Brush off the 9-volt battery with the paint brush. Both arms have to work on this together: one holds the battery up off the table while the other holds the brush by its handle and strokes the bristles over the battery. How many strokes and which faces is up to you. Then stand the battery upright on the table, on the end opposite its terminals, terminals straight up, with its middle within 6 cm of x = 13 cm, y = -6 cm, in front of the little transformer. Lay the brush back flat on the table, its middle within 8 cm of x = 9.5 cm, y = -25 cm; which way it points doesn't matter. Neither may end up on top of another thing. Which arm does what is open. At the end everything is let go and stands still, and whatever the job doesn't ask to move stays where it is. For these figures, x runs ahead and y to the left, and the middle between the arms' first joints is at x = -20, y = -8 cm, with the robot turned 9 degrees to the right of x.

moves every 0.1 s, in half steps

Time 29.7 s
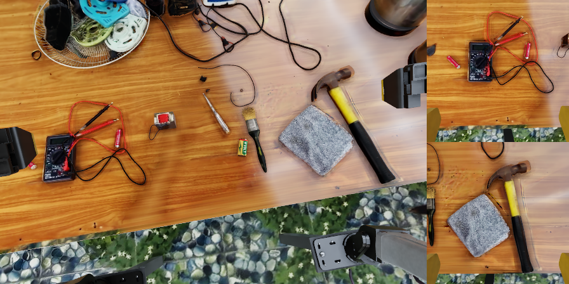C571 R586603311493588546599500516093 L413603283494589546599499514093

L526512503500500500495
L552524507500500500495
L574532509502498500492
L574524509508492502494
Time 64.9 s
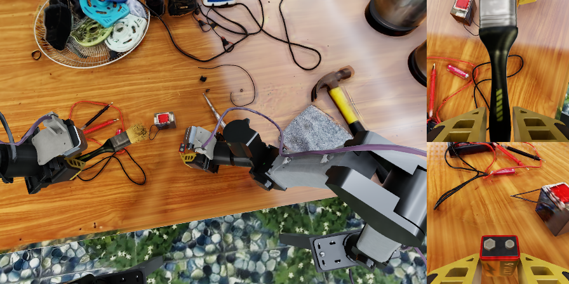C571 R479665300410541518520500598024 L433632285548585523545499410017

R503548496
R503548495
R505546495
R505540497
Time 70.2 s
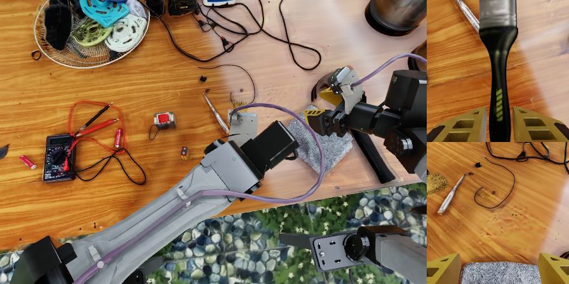C571 R558640322439556556569503572059 L515649293505590543600498493017

R548468496497502493500 L564518517509454506490
R540470494497500495500 L558532516509458506490
R536472493497500495500 L551544512509460508490
R522480490 L529534510507470507490
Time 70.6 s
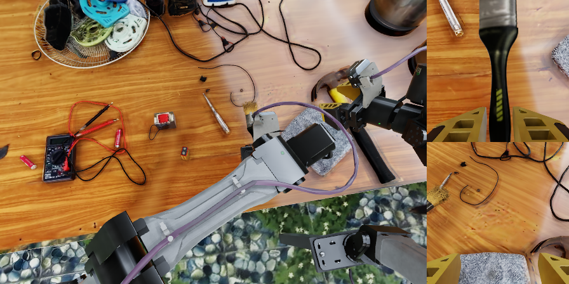C571 R566637324444557559573501569059 L528655295497590543599498510017

R518484490 L518542510509478508490
R514486491494496499500 L510546510509484506490
R518484493 L515554515511486506490
R510486492 L518540514511490504490
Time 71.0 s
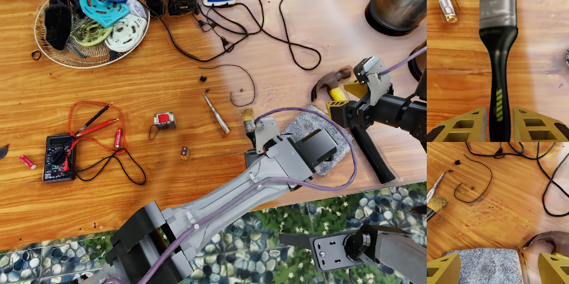C571 R569636324445558560574500567059 L528662295492591541599501517017

R502488490 L519534516514494503490
R497488487496494501500 L519524516515496499490
R496488489 L521522519517498497490
R496486489 L519530518516498499490
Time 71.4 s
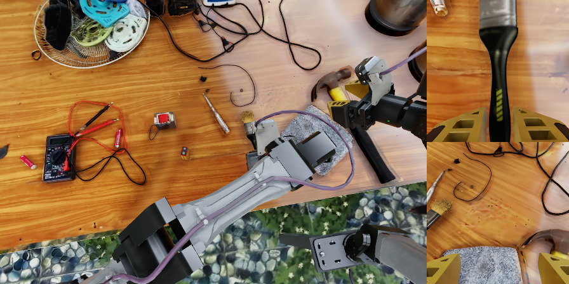C571 R570636324445559559574501568059 L530667296491591541598501519017

R496486489 L513532515514498503490
R498490489 L510534512511498504490
R498496489 L508532510511498504490
R498500491 L508528510512498502490
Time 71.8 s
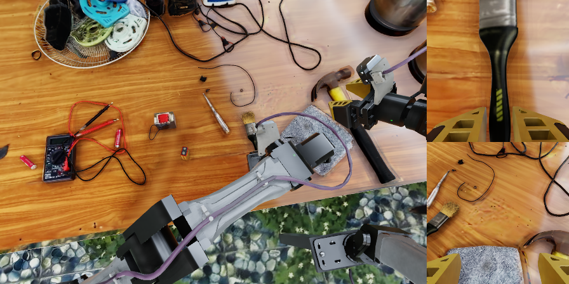C571 R570635323444559558572502569059 L531671296491591541598501519017

R499498496 L508528510512498502490
L506528509512498502490
R500496500 L506528509511498504490
L505522507511498504490
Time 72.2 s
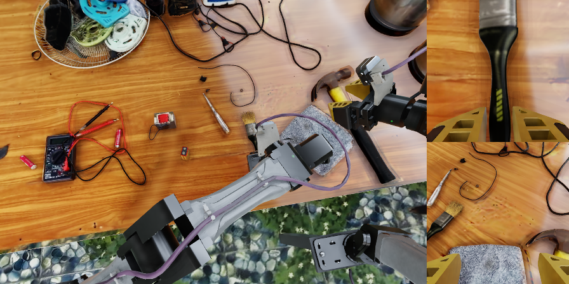C571 R569635323443560557572503569059 L531672297492591542598500519017

L505520507511498504490
L503520505509498504490
L503520505509498504490
L503518505509498504490
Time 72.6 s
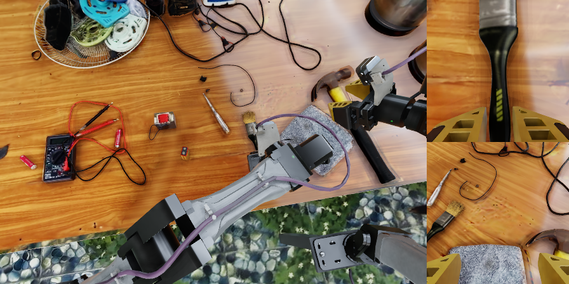C571 R569635323443560557572503569059 L531673297491590543598500519017

L502516502507498504490
L500512502
L500508500
L498506500
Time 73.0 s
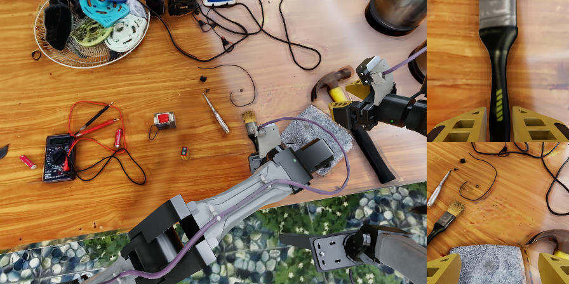C571 R569635323443560557572503569059 L532674298490588546598501520017

L498504498
L498504498
L498504498
L498504498
L498504498
L499502496
L499502496
L499502496
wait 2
L500502498498500500526
L500502498498500500526
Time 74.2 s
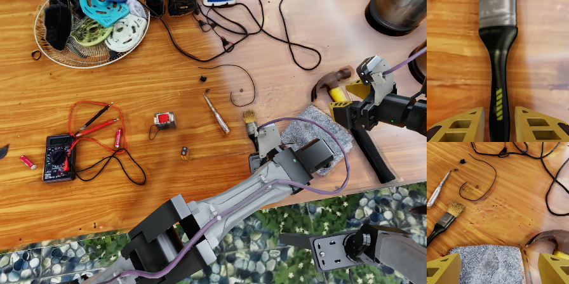C571 R569634323443559557572502569059 L532675297490588546598501520031

L500500498500500500521
L500494502
L499494504
L499494504
L499472504502500500505
L499452504502500500505
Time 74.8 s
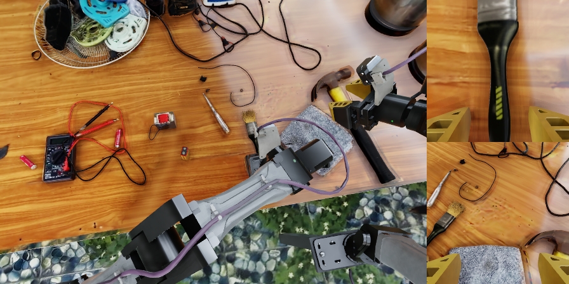C571 R569634323443559557572502569059 L532676297490589545598501520044

L485418501506500501507
L476386499510500500505
L452368494516500499508
L434346493523500499505
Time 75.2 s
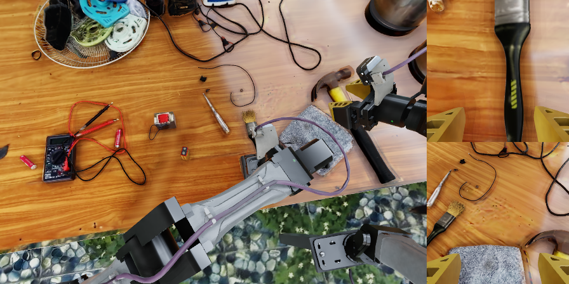C571 R569634323443559557572502569059 L529672296488589544598504520052

L445368497523500499507
L456390503523502499505
L458418504520502500500
L463440503516502503500
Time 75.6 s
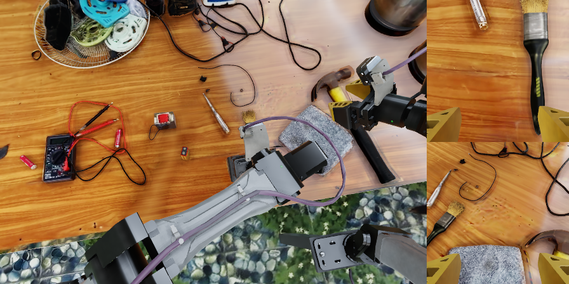C571 R569634323443559557572502569059 L520660293486586549598504521059

L484438509517504497500
L499434514517504495500
L499436514515504495500
L501438515514504493500
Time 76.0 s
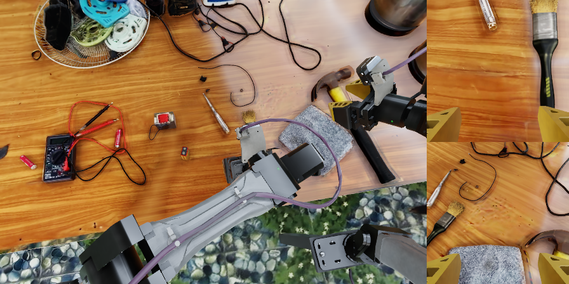C571 R569634323443559557572502569059 L518660292485585550598505521059

L501438515514504493500
L504444511514504493500
L504460509509502496500
L503484507
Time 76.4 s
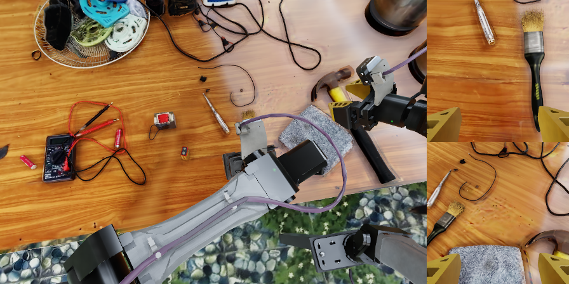C571 R569634323443559557572502569059 L518652294488583555598502520059

L503500505
L506502501
L506502501
L506502501
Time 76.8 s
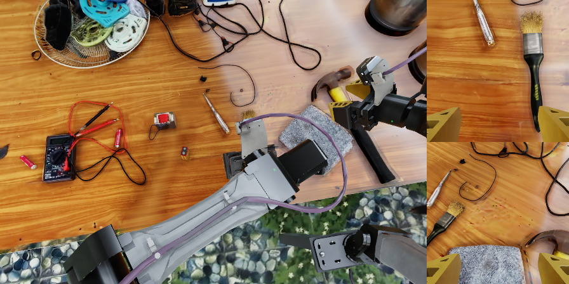C571 R569634323443559557572502569059 L518651294488582555598501519059

L504504501
L500508500
L498512498
L498512498
L498512498
L498512500
L498510498
L498510498
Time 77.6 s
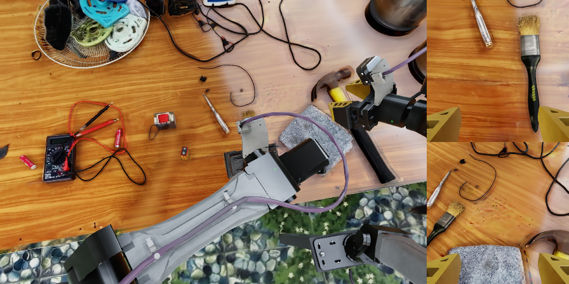C571 R569634323443559557572502569059 L519651294489582556598501519059

L500508498
L500506500
hold
hold
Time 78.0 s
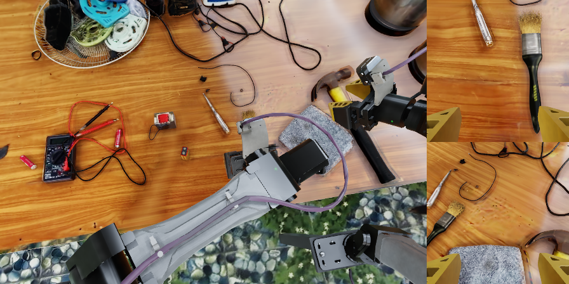C571 R569634323443559557572502569059 L519652294488583555598501519059

hold
hold
hold
hold
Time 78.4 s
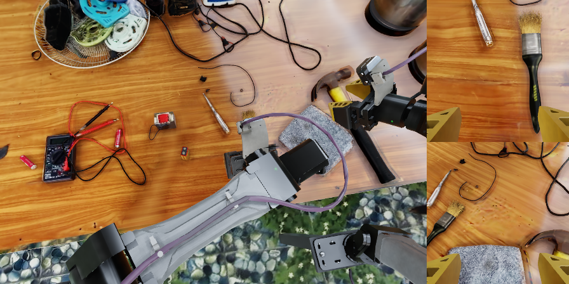C571 R569634323443559557572502569059 L519652294488583555598501519059

done
